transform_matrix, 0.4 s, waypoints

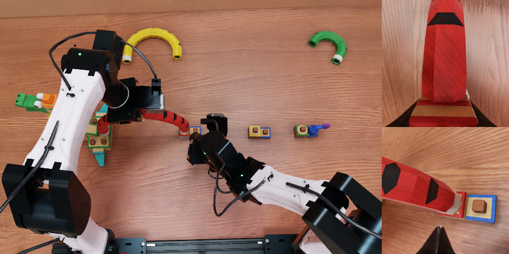R 286 25 80, 62 49 -61, 15 -84 -53, 0. L 324 158 171, 1 -26 -96, -100 -1 0, 31. Camera 19 24 908, 34 1 -94, -2 -100 -1
right matrix: 0.766 0.152 0.624 0.286 -0.236 -0.837 0.494 0.025 0.598 -0.526 -0.606 0.080; gripper: 0.000
left matrix: 0.011 -1.000 0.005 0.324 -0.965 -0.012 -0.262 0.158 0.262 -0.002 -0.965 0.171; gripper: 0.031

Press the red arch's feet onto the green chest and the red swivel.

right matrix: 0.863 0.033 0.504 0.297 -0.285 -0.792 0.540 0.007 0.417 -0.609 -0.674 0.055
left matrix: 0.010 -1.000 0.007 0.324 -0.965 -0.011 -0.264 0.158 0.264 -0.004 -0.965 0.172; gripper: 0.000
